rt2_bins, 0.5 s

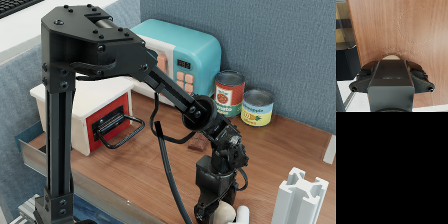R 237 -82 14, 0 1 -100, 100 -2 0, 56. Camera -166 -294 532, 64 50 -58, 61 -79 0

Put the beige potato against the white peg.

0 129 128 176 128 128 128 0
